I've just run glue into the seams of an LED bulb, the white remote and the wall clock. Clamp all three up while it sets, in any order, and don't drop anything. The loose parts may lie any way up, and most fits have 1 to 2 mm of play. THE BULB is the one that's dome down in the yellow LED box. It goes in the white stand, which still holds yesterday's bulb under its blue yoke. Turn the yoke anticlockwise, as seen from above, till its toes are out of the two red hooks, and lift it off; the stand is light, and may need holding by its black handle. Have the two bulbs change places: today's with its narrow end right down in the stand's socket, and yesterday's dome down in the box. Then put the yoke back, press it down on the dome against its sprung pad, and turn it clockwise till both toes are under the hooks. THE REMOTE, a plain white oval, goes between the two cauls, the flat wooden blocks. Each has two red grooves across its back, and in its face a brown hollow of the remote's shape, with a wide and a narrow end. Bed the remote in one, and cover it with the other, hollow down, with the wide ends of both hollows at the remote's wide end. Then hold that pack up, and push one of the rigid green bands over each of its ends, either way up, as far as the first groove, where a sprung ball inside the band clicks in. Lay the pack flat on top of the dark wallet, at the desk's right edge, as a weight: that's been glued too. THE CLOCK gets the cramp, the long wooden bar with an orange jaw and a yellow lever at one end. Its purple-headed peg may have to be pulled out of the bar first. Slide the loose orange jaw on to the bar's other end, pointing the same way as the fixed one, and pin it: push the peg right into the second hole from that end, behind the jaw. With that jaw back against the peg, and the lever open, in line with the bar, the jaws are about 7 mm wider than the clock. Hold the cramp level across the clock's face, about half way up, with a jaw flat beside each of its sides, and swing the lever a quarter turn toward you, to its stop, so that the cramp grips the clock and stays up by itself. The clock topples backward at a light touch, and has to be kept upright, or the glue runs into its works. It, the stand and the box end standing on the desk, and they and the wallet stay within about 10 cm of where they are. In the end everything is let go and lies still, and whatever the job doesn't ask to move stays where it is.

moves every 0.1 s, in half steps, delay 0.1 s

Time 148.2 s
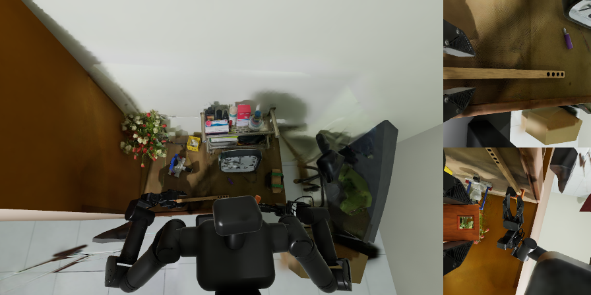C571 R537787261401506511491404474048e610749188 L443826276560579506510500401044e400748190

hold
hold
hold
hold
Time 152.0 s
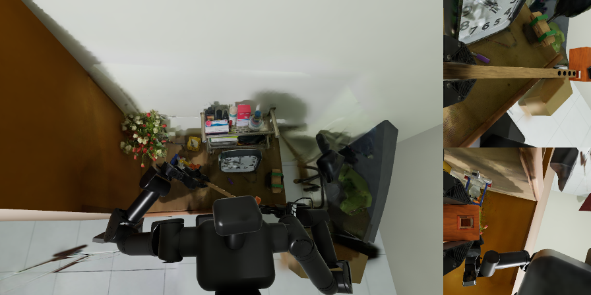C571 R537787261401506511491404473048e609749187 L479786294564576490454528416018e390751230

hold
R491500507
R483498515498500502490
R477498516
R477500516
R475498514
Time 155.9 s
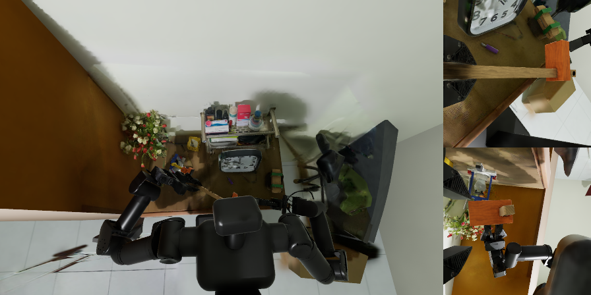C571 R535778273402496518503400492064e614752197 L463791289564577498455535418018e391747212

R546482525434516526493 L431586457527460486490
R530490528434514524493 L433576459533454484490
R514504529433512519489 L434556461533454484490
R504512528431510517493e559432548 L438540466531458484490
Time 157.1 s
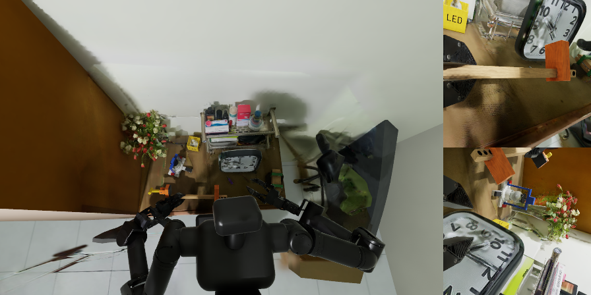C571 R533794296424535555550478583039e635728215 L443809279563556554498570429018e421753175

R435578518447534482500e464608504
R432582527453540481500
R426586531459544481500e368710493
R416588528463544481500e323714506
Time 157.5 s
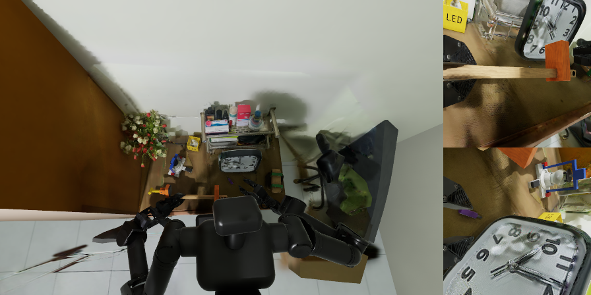C571 R525815299448565555571496571037e624748216 L443809279563556554498570429018e421753175

R420564523473532486500e335662515
R437540518482522493500e369600515
R471516514494512498500
R490504505
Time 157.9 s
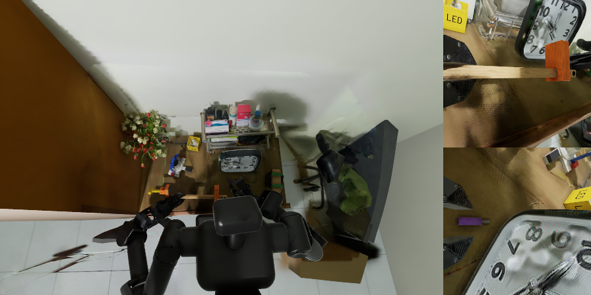C571 R514826301463577553582500557037e601772217 L443809280563556554498570429018e421753175

hold
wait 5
R498518502
R496534506
R494542504
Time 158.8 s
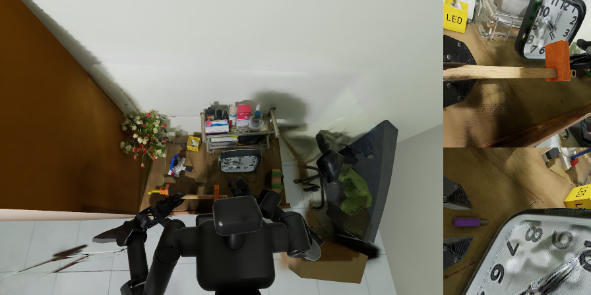C571 R514829303464576553582499557037e599773218 L443809280563556554498570429018e421753175

R492542505
R492536505
R491532507
R494516506
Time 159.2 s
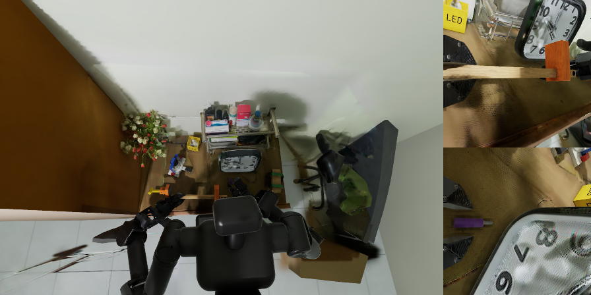C571 R513836304464577553582499557037e599773219 L443809280563556554498570429018e421753175

R498504500
R498500500500500502463
R498500500500500502463
R500500498500500502474
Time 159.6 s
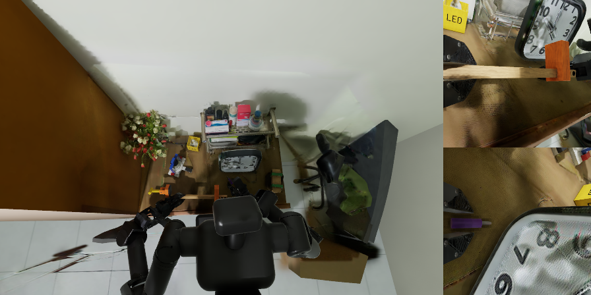C571 R512837305463576554582500557013e599774219 L443809280563556554498570429018e421753175

R502502498498500500488
R502502498498500500488
R500502498500500500488
hold
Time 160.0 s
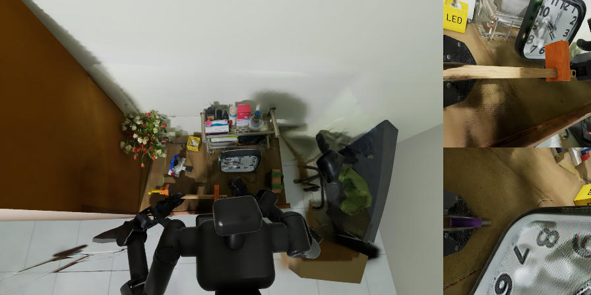C571 R512837305463576553582500557014e599774219 L443809280563556554498570429018e421753175

hold
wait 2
R500476498
R500450498500500502490
R502424500502512524490
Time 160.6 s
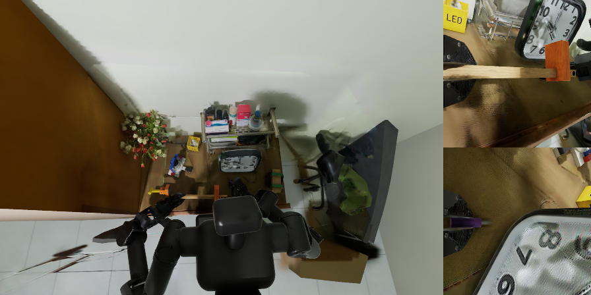C571 R512833303463577552582501557014e600772216 L443809280563556554498570429018e421753175

R506416494505524544490
R516428477500528554490
R516434467496528560490
R520442465494528562490
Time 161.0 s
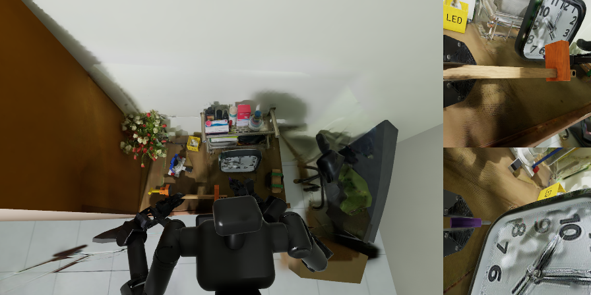C571 R513816301446558561584533543014e604763201 L443809280563556554498570429018e421753175

R518446465492526562490
R518454465488524561490e472444412
R516454467488522563490e463452423
R518458469486522563490
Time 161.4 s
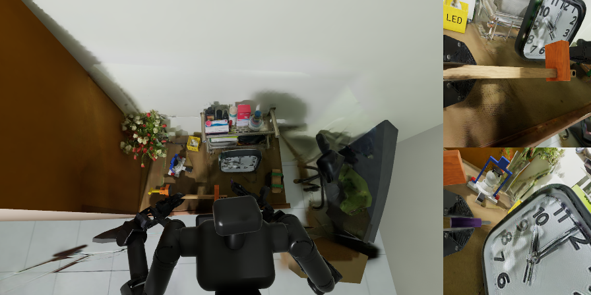C571 R514804294434533568564572527014e602752184 L443809280563556554498570429018e421753175

R516460469484518563490
R512462467480516563490
R510464467478514561490
R508470464474510560490
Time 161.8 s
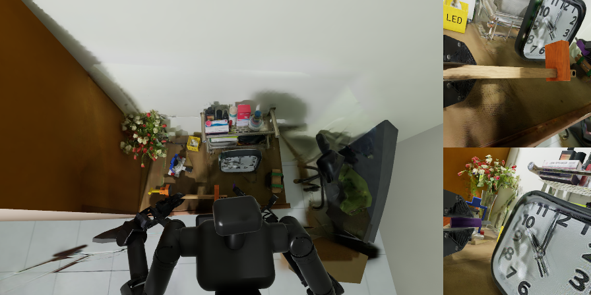C571 R516795287432510573524597509014e599745176 L443809280563556554498570429018e421753175

R505474462472508560490
R501480460466506556490e497476484
R497484460460504553490e499474486
R495488462457504549490 L515494509
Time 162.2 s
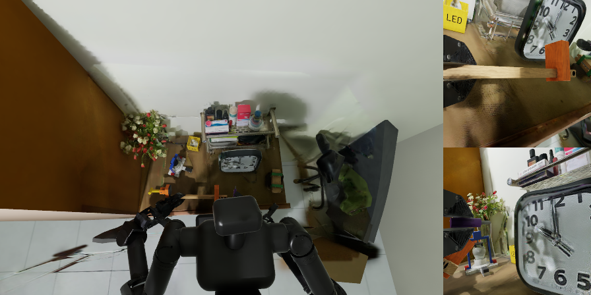C571 R516790279434500575480596483014e599740173 L443809280563556554498570429018e421753175

R491496461451504545490 L529486518
R484504465449504537490 L544478527508502497490
R480504471450504529490 L552476534514504495490
R481502481463502520490 L544480529512504495490
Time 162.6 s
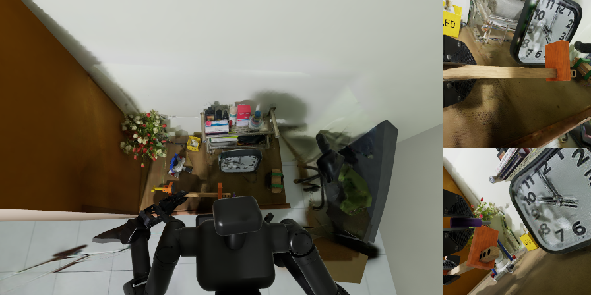C571 R514791272435509576454575452014e599735171 L450806284564553555499573431018e423755175

R487500489475504514490 L531482522512502495490
R494500498487504507490 L515490511506502498490e496502504
L506496504e492496499
R500498504
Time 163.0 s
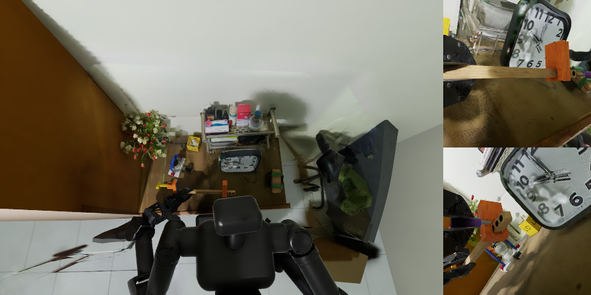C571 R512792270436514575449566444014e599732170 L454804287566549557499576435018e424757176

R502498504
R502498504
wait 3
R491506509500498500490
R483514517502498502490
R487516521
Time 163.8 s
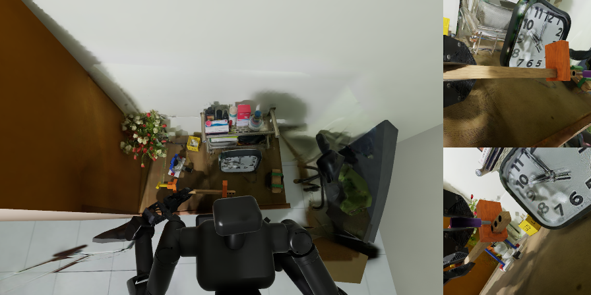C571 R511793272435514575449566444014e598734170 L454803287566549556499576435018e424757176

R493514520
R497512518
R499514516
R499514516
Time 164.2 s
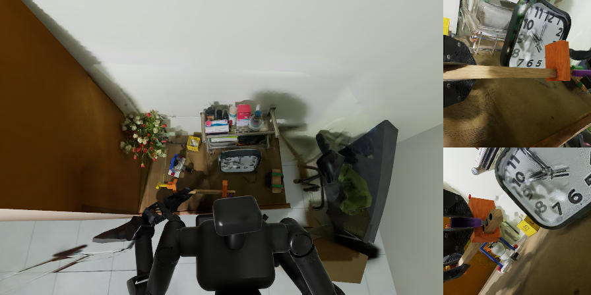C571 R510796276435513575449566444014e597740172 L454803287566549556499576435018e424757176

R499514516
R499508510
R500502504
hold
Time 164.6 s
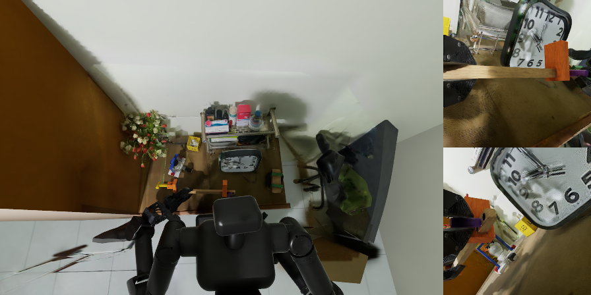C571 R510798278435513575449566444014e596742173 L454804287566549557499576435018e424757176

hold
R500502500500500500516
R500502500500500500516
R500500500500500500513
R500500500500500500506
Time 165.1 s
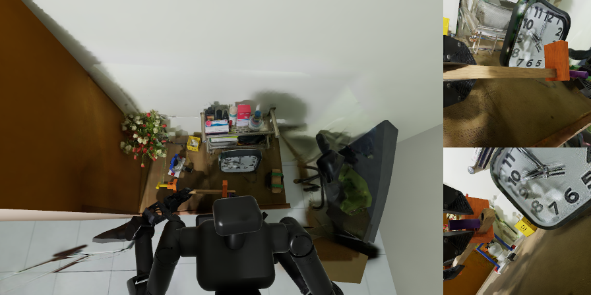C571 R510798278435513575449566444027e596743173 L454803287566549556499576435018e424757176

hold
hold
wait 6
R513492479 L486506495486494495490
R525482456 L477514490471490490490
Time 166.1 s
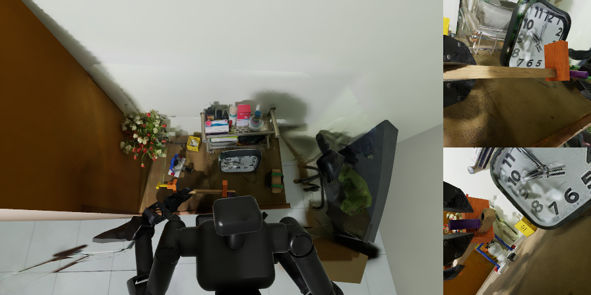C571 R511797277435512575448566445028e598740173 L453804287566550556502573432018e423755176

R543504455499490484500 L477524478453486487490
R554528466500484468500 L482528471443482484490
R558546500505482450500 L506528466439482482490
R551556521510480439500 L528526466437482482490
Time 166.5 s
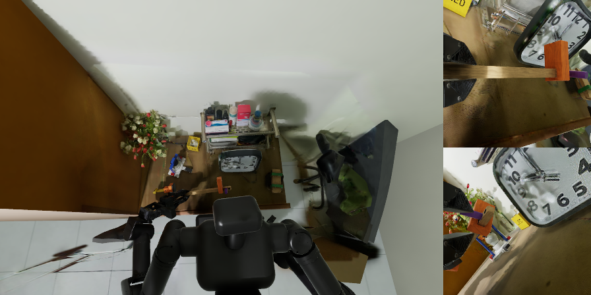C571 R520802270432526569469575441028e603733173 L449810282566562543520540411018e419752175

R537542539518488437500 L560522466439484482490
R527532544522494437500 L581522465439482482490
R509520543526504448500 L609518465441482480490e493520522
R497514542529510454500e410530468 L622516470443484480490e494536536
